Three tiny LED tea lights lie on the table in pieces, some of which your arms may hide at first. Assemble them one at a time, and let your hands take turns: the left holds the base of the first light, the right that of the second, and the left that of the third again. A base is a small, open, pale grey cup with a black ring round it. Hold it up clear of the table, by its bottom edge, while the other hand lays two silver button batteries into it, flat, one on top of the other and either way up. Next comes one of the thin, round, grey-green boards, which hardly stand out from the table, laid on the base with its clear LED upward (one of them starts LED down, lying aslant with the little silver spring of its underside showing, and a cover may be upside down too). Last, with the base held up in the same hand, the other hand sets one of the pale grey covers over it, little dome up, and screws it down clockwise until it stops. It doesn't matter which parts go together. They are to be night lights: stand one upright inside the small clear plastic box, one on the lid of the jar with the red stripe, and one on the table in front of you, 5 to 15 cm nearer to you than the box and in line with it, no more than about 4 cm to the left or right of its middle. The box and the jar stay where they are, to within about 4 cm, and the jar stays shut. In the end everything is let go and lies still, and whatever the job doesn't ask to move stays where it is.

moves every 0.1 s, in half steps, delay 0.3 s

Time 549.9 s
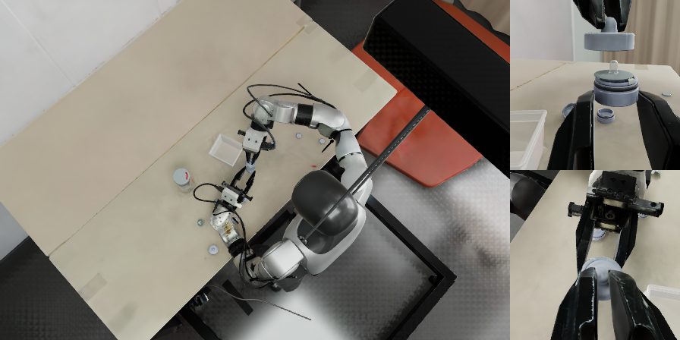C574 R499814345478571433405500532008e555783365 L501825346551480584585499448025e503827269

hold
hold
hold
hold
hold
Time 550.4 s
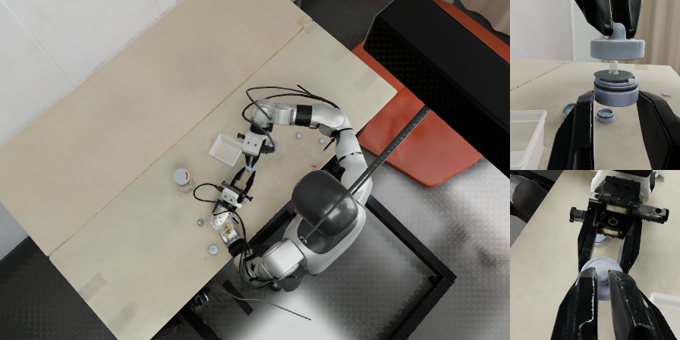C574 R499815344478571433405501532008e555782365 L501825346551480584585499448025e503827269

hold
R500506500
R500514500
R499516501
R499516501
R499514501
R501512501
R503518500e497494500
R501524501e497496500
R501520499
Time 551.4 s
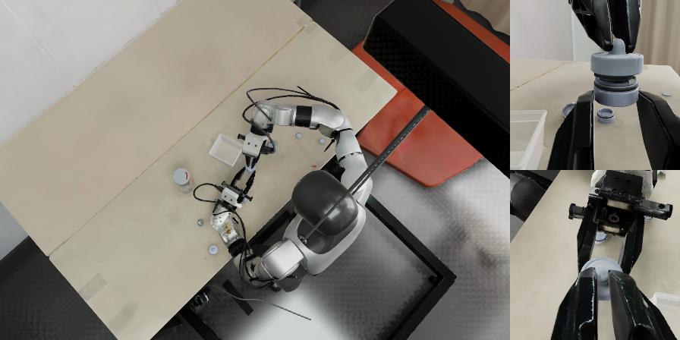C574 R499817344478570432405501532008e555783365 L501825346551480584585499448025e503827269

R500518500
R500514500 L499496501
R503512500 L499494501
R503512500500516497494 L500494500501490501490
R503510500500530497494 L500494500501480501490
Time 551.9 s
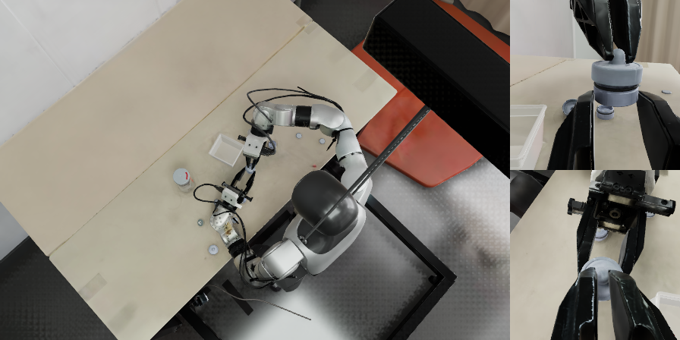C574 R499820344478571433405500531008e556782366 L500826346550481584586497448025e503827269

R503512497500540494494 L501494501503474503490
R503512497500544494494 L500494503503474503490
R503512500500546494494 L501494501503474503490
R504510498498544496494 L501494499502474504490
R504510498498544496494 L503496500500474503490
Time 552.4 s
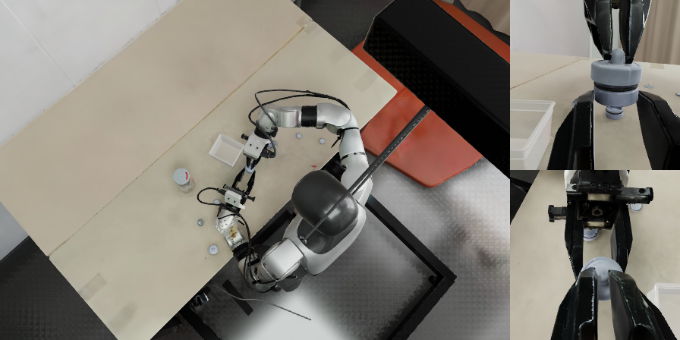C574 R499820344466571438412499547008e560781367 L500826346540481590591497459025e506827266

R503508497498544496494 L503496500500474503490
R503508500500546497494 L501498501500474503490
R504508498498544496494 L503498500500474503490
R504508501498544496494 L503498500500474503490
R504510498498544496494 L504498498500474503490
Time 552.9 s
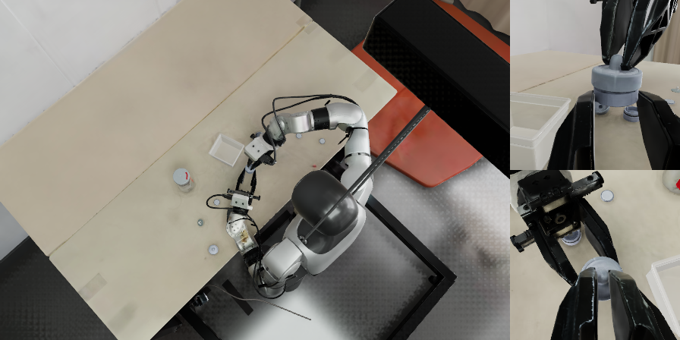C574 R499820344447571453433499574008e567779368 L500826346521481596598498478025e514828262

R506510500498544496494 L506498500500474503490
R506510500498544496494 L506498500500474503490
R507508501498544496494 L506498500500474503490
R508510500500544494494 L506498500500474503490
R507504498500528494494 L507498501500484503490
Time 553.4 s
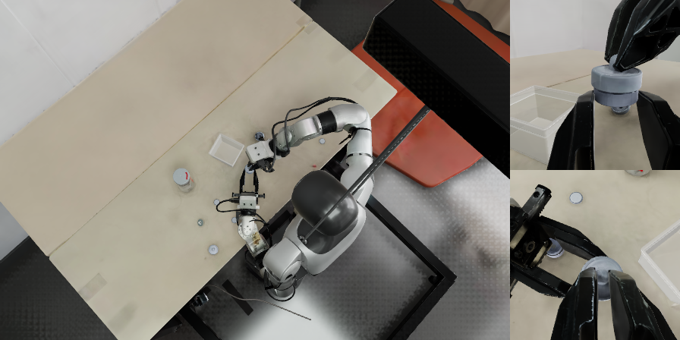C574 R498821344434570473461500592008e570780368 L499826346501482598600499499025e522828261

R507498498498512496494 L507500501500494503490
R506492500e500506500 L507500501
R504494498e499508499 L506504500
R504498498 L506508500
R504502498 L506510500
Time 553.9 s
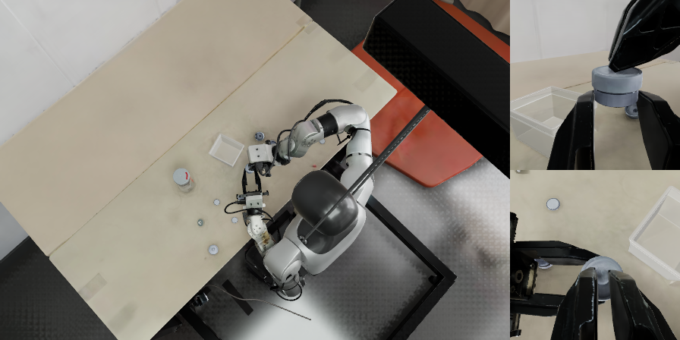C574 R499820344430571488483500599008e570781368 L499825346488480597599501512025e527828261

R501504499 L504512498
R501504499 L503510500
L500508500
L500506500
L500506500
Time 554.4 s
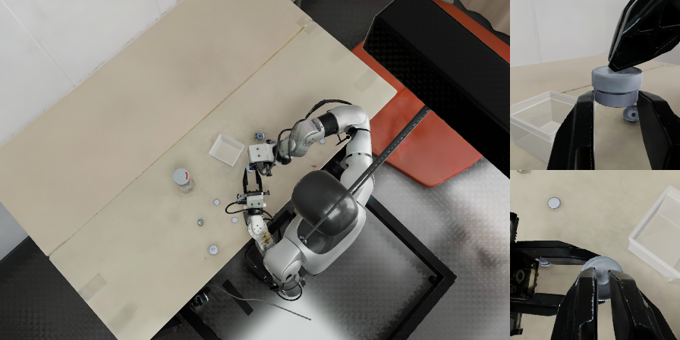C574 R499819344431571488483500599008e570782368 L500824346489479597599501512025e527828261

L500504500
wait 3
R499500499500500500533
R499500499500500500533
R499500501501502501524 L503496500
R500500506503502500506 L503490500
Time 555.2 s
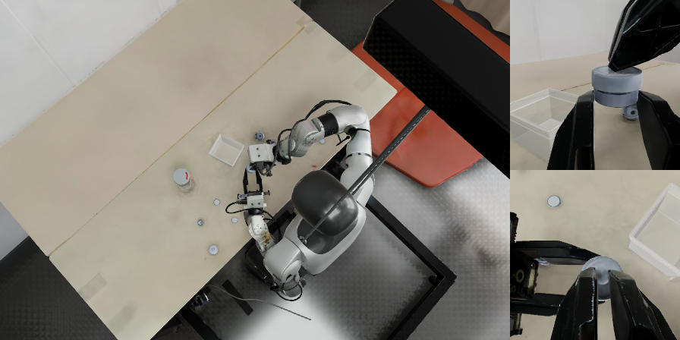C574 R499819344431572488483500598012e570782368 L500825346488481597599500512025e527828261

L501492499
L501492499
L500494500
R501500501500488500500 L500498500501508499490
R501496501500474500500 L500498500500516500490
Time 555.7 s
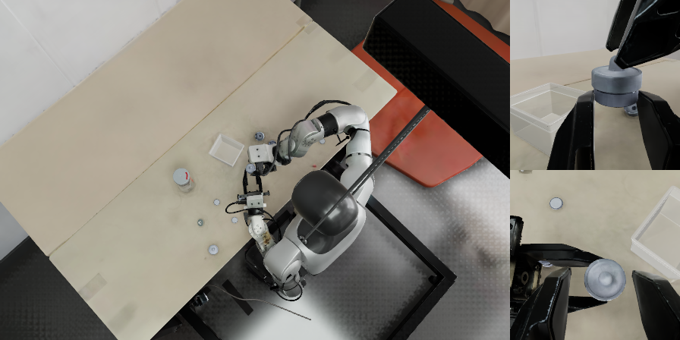C574 R499819344431571488482500598039e569782368 L500826346488482597599500513025e527828261

R499496504503466500500 L500500500500520497490
R497494506504464501500 L497502500500522497490
R497496506501464501500 L497504500500522497490
R499500507501464501500 L496504499498522496490
R497498506501462501500 L496506499498520496490
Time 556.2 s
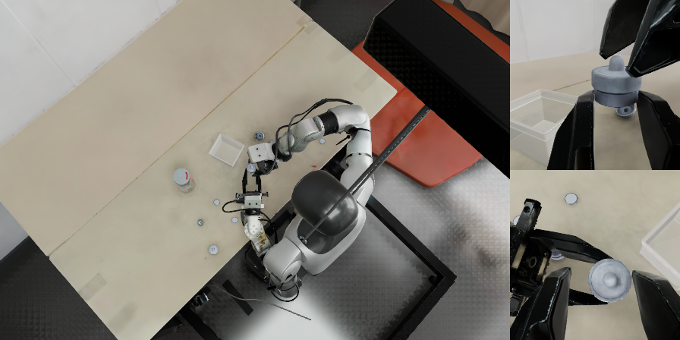C574 R500819343434572476467502595039e570781368 L501825346498480598600501503025e524828261

R499498507504462501500 L496504499498520496490
R497498506504476501500 L494504500500512497490
R497500503503490503500 L493502499500506497490
L493502499
L493500499
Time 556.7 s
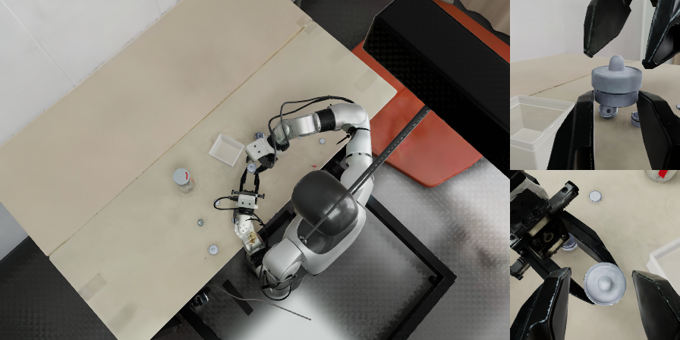C574 R500818343443571459443502582039e569780368 L501825346514480597599500486025e517828261

L492500500
L492500500
L494500500
hold
hold
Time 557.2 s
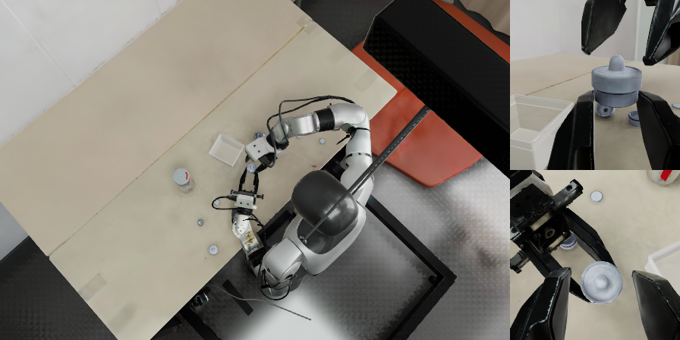C574 R499818344444571458441501581039e569780368 L501825346516480597599499484025e516828261

hold
R500506500
R499512501
R497516500
R497518500
R499514501
R499510501
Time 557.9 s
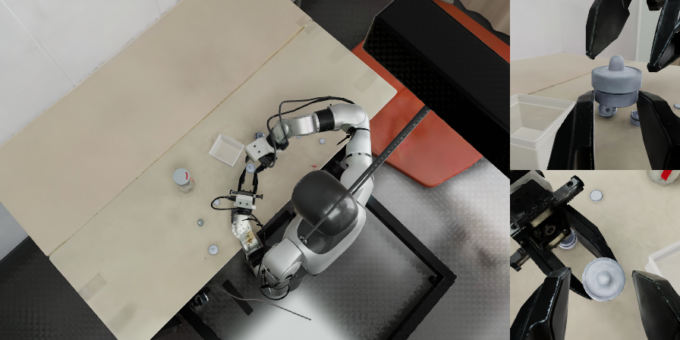C574 R499819344443571458441501581039e569781368 L500825346515480597599499484025e516828262

R500506500501500499461
R500504500499500499461
R501502501499500499472
R501502501499500499472
R500502500501500499472
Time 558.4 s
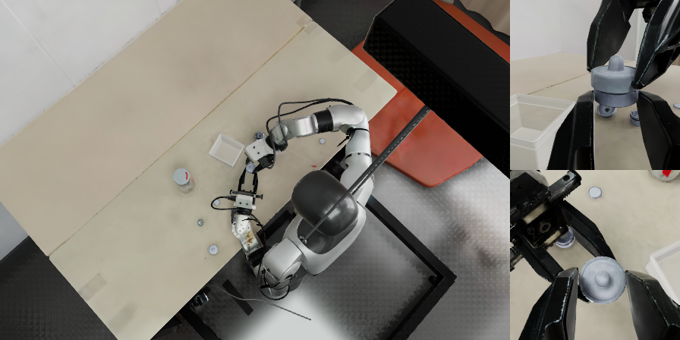C574 R499822344443571458441500581029e569782368 L500825346516480597599499484025e516828262

R501502499501516499490 L500500500500490500490
R503502500501532499490 L500500500500478500490
R503500500499544499490 L501498499499472501490
R506498500499548499490 L501496501500472503490
R506496500499548499490 L501496501500472503490
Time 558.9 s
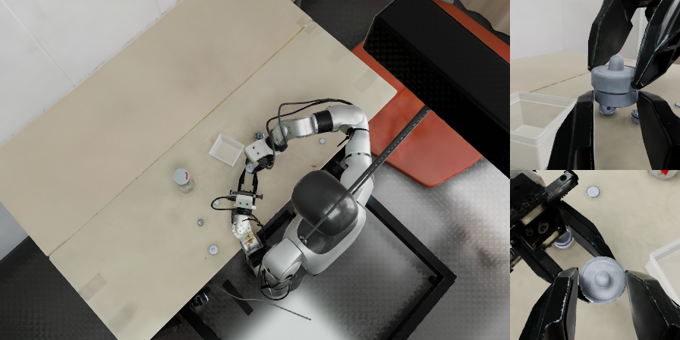C574 R499822344441571461445500584029e568782368 L500826346513481597599499487025e517828261

R506498500500548497490 L501498501501472501490
R503498500500532500490 L500498500501478501490
R506498497499514499490 L500498500500490503490
R503500497 L500498500
R503500497
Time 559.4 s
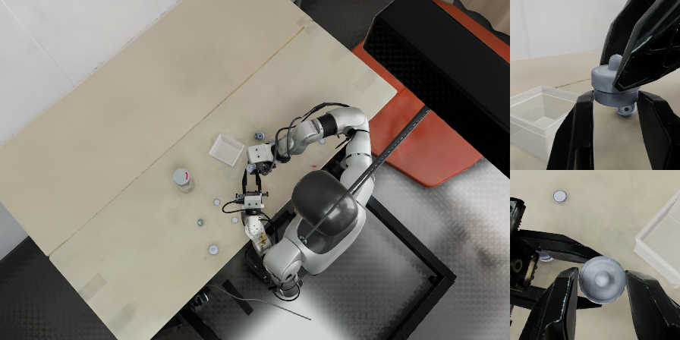C574 R499822344432571484477500597029e570784367 L500826346493481598600499507026e525828261

R503500497
R503500497
hold
hold
hold
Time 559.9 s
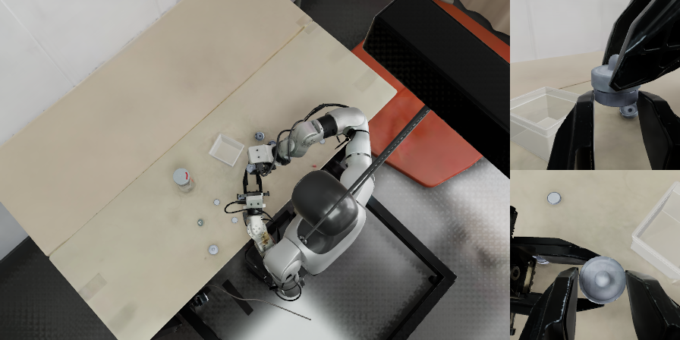C574 R499822344431571487481499598029e569785367 L500825346491481598600500509025e527828261

R501500499500500500514
R501500499500500500512
R501490499500498500509
R499478501 L507500501
R497480503 L506500500
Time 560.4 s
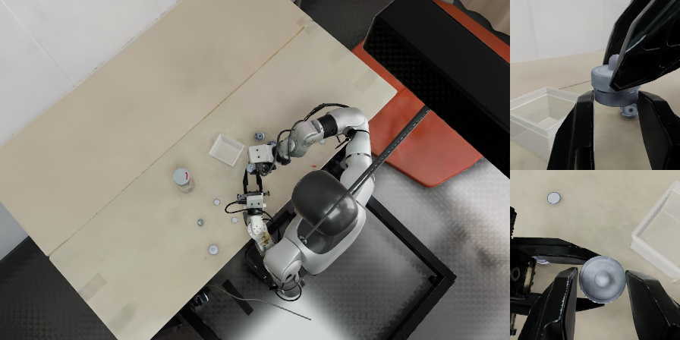C574 R499822344431572487481500598034e570785367 L500825346489481598599500511025e527828261

R497488503
R496496504
R496496504
R496496504
R496496504
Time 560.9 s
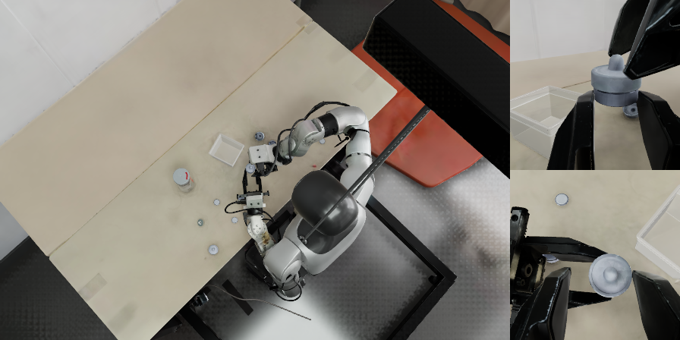C574 R500819343432572485479501598039e569783368 L500825346489481598599500511025e527828261

R497496503
R497498503
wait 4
R497502503500500500483
R497504506500500500483
R497506506500500500490
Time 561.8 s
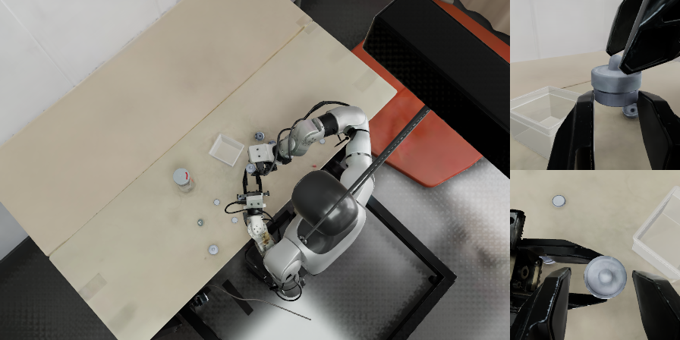C574 R500819344432572486480500598039e569783368 L500825346489481598599500511025e527828261

R499510504
R500510503
R500508500
R501506499500500500477
R501506499500500500477
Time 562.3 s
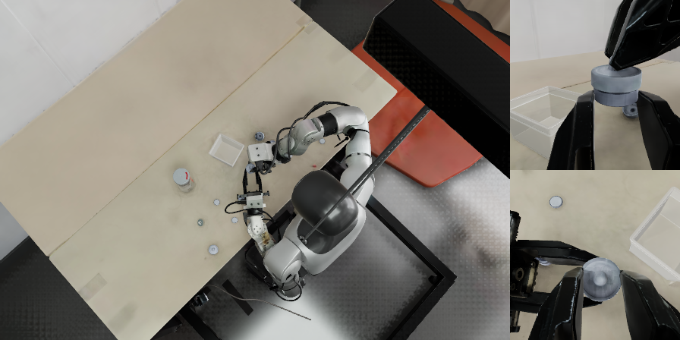C574 R499820344431571486480500598023e569784368 L500825346489481598599500511025e527828261

R503504500500502500490
R501504501501502499494
R501504501501500499494
R500502503500500500494
R501502501
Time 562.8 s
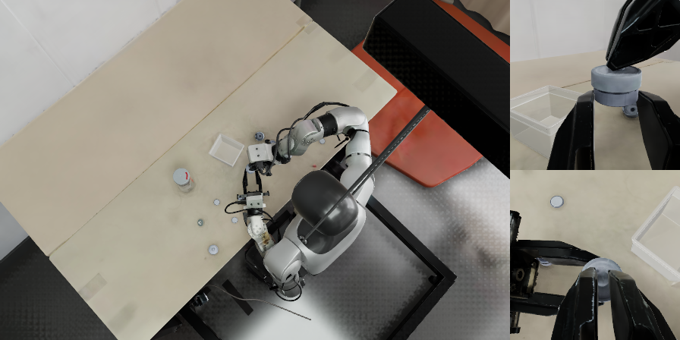C574 R499820344431571486480500598007e569784368 L500826346489481598599500511025e527828261

hold
hold
hold
L500498500500500500515
L500498500500500500515
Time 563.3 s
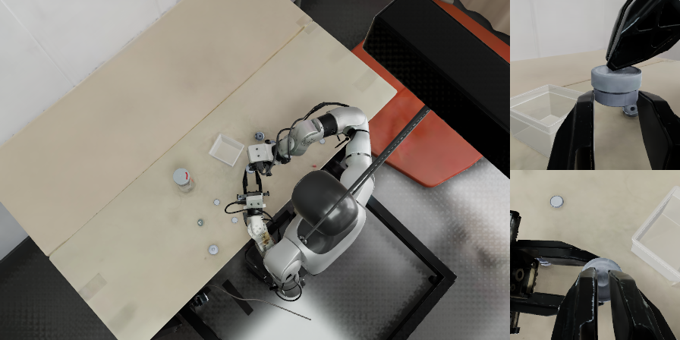C574 R499820344431571485480501598007e569784367 L500826346489481598599500511025e527828261

L500498500500500500512
hold
hold
hold
hold
R499494499 L503504479
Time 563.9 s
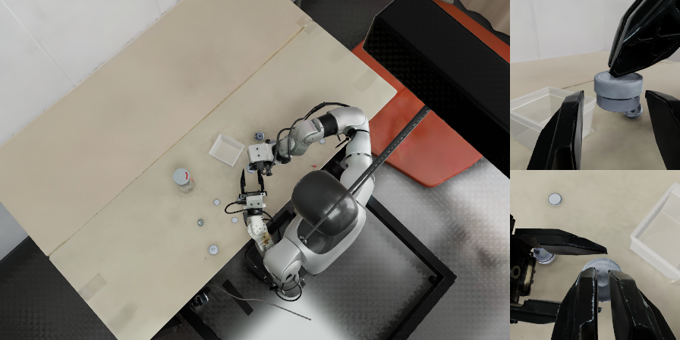C574 R499821344432572486480500598007e570784367 L500825346489481598599500511039e527828260

R499488499 L505506456
R495488506 L486494441500506500500
R489492512 L463482439499510501500
R484494518 L448476439497514500500
R488496513 L461486459497508497500
R485500516501508499494 L452490464497508497500
